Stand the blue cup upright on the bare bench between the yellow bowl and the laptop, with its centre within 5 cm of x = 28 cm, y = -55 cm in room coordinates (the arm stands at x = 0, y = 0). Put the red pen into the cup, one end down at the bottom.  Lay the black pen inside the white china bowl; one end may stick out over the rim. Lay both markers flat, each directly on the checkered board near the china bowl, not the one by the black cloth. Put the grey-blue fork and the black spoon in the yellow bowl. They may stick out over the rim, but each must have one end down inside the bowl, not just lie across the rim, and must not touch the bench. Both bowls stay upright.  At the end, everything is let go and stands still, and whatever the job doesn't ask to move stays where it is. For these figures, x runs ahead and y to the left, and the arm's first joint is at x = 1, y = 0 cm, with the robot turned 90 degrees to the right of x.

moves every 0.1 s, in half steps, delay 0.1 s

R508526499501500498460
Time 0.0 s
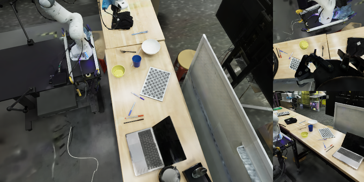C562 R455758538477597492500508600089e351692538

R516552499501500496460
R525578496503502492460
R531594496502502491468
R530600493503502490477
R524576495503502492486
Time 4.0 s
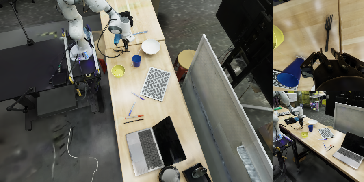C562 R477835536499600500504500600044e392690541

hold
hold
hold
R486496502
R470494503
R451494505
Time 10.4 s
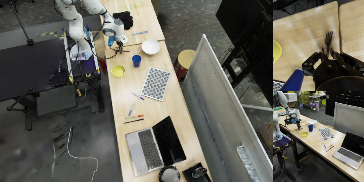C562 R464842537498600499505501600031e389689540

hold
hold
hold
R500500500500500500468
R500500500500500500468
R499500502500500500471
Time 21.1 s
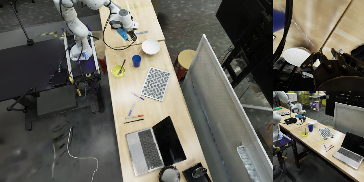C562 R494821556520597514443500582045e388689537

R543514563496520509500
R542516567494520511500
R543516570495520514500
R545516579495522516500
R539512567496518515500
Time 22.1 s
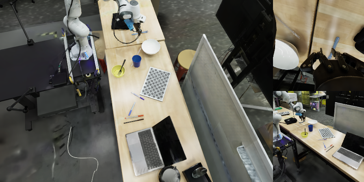C562 R506829583510600503459501591045e405696561

R532512557498516513500
R531508551499516512500
R528506546499514512500
R522500534501512508500
R517502528501510508500
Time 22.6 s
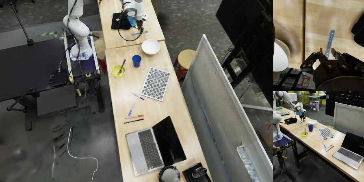C562 R510833592504600500465502594045e411701569

R513502522502510507500
R510502520502510507500
R510502520502508507500
R508502519502508507500
R508502519502508507500
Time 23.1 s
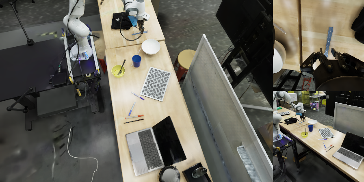C562 R512836595503600499467502594045e414704573

R510500517502508507500
R508496513504508505500
R507492510504508505500
R504488508504506505500
R502486507504506505500
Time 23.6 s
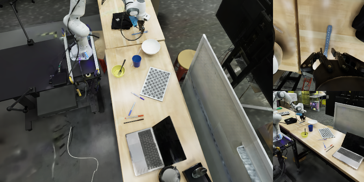C562 R512838597502600498468502595045e416706575

R502484507505506504500
R502484507505506504500
R502486504503504502500
R502488501
R500492500
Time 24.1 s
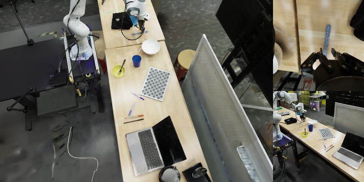C562 R513837598501600499470501595045e416706575

R497496500
R496498502
R496498502
R496498502
R496496499
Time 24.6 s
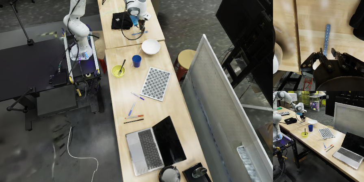C562 R513837598500600499470501595045e416706574

R497498498
R497498498
R497500498
R495500496
R495502496
R497500498
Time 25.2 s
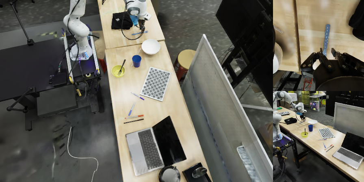C562 R513836598500600500470500595045e416706574

hold
hold
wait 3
R504506498500506500494
R504512498500510500494
R504518498500510500495
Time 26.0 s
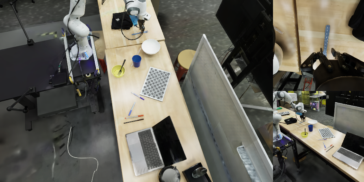C562 R513836598500600500471500596041e416705574

R506524499500508500500
R507528500500508500500
R509532502500506500500
R512534501
R513532502
